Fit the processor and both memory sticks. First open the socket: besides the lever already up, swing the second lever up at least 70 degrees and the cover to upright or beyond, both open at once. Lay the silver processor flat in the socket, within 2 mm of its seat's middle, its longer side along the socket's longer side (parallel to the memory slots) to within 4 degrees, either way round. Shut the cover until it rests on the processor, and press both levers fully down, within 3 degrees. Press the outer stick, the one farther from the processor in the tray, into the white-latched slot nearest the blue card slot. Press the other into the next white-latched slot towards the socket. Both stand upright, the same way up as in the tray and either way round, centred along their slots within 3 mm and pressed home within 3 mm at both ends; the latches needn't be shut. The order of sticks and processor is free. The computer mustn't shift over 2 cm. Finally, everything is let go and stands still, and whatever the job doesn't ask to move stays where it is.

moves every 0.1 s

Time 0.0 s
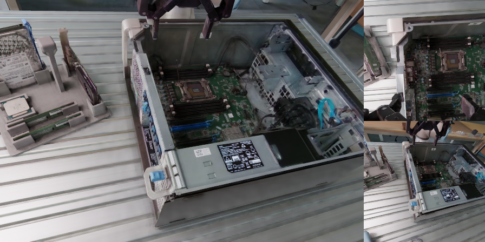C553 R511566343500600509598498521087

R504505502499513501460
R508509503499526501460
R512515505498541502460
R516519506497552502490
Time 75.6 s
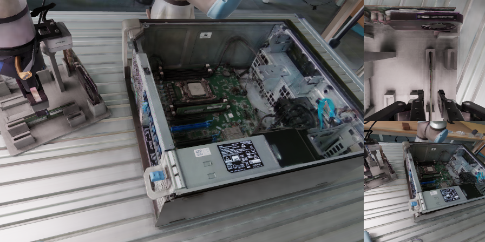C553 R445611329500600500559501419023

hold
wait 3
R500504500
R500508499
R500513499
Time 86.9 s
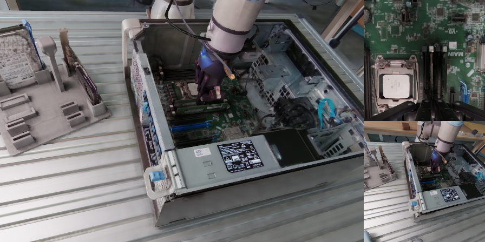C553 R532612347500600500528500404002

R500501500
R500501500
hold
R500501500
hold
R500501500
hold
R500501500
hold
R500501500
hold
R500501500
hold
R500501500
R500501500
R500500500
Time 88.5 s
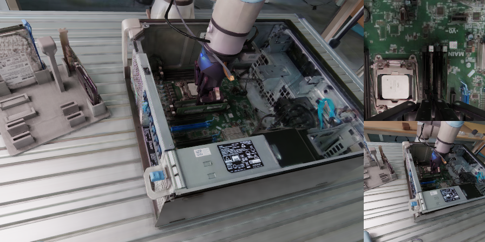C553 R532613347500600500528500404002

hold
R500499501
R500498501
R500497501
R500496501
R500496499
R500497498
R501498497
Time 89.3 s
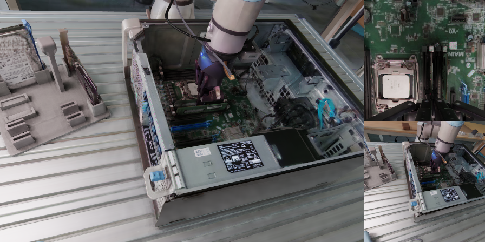C553 R532613347500600500528500404002

R501498497
R501499498
R500499498
R500499498
R500499498
hold
hold
R500500498
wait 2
R500500498
hold
R500500498
R500500499
R500500499
R500501499
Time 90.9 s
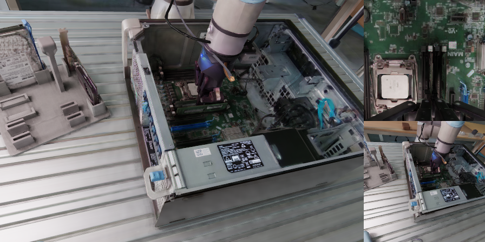C553 R532613347500600501528501404002

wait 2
R500500500
hold
R500499501
R500498501
R500497502
R500497501
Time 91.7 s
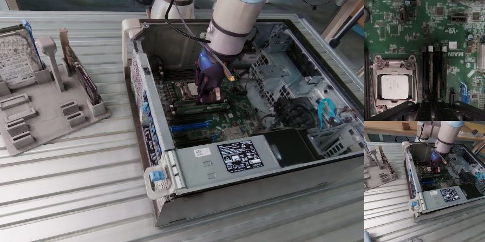C553 R532613347500600500528500404002

R500498501
hold
hold
hold
R500499501500500500514
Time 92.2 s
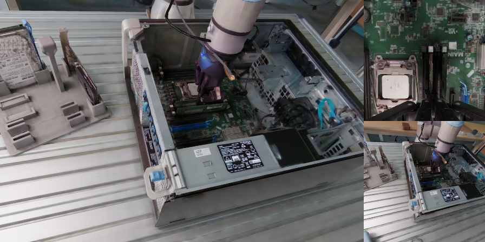C553 R533613347500600500528500404002

R500499501500500500507
R500500500500500500507
R500500500501500500507
hold
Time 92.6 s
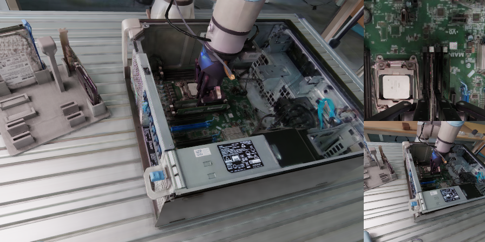C553 R533613348500600500528500404010

hold
hold
hold
hold
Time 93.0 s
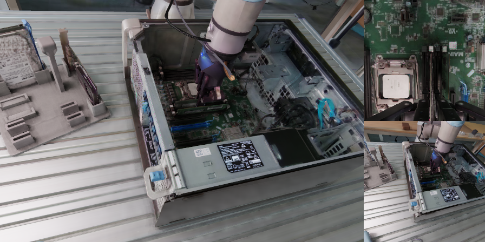C553 R532612347500600501528501404009

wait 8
R500496501
R500492500
R500488500
R500485500
R500483499
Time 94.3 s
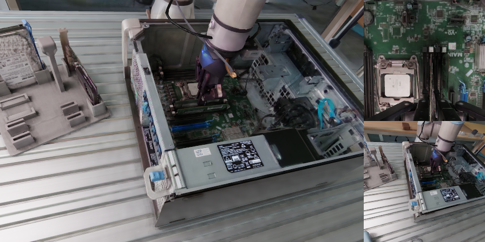C553 R533610347500600501528501404009

R500482499
R500478499
R500474500
R500463500499500500532
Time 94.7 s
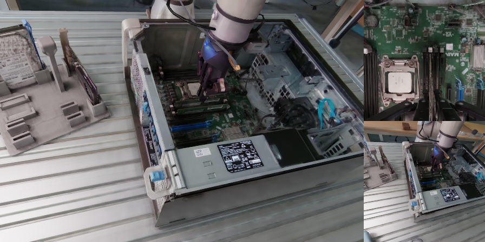C553 R533605347500600501528501404009

R500454500499500500532
R499447500499500500532
R499443500500500500532
R499450500500500500519
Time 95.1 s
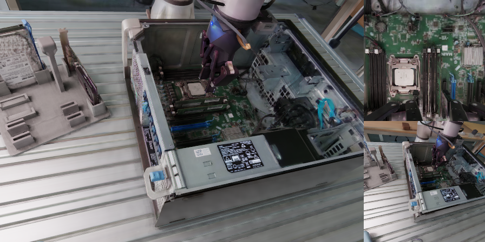C553 R533594347500600500528500404039

R500457500
R500471500
R500481500
R500490500
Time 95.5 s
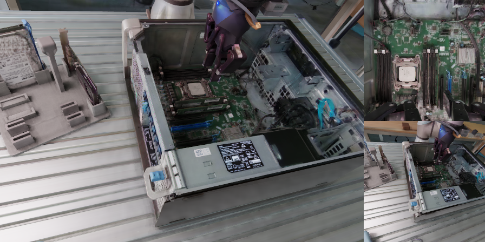C553 R533586347500600500528500404041

R500494499
R500497499
R500498499
hold
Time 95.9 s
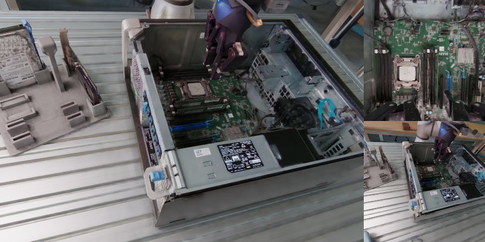C553 R532585347500600500528500404041

hold
hold
hold
hold
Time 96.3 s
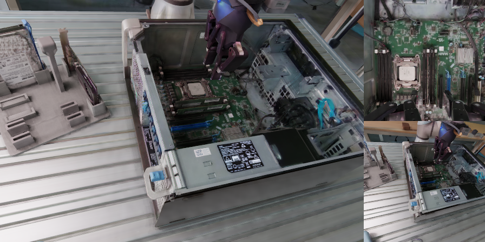C553 R533585347500600500528500404041

hold
hold
hold
hold
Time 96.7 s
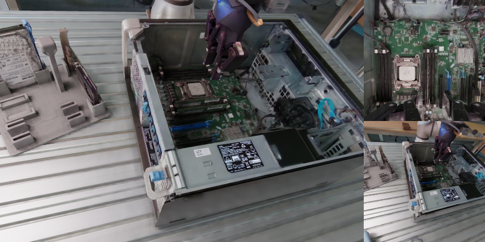C553 R533585347500600500528500404041

hold
hold
hold
hold
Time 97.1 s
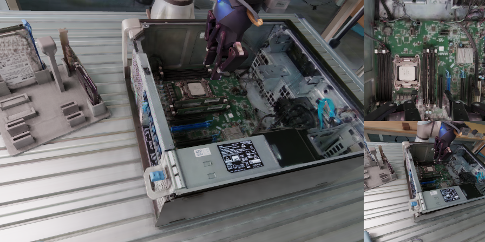C553 R533585347500600500528500404041

done
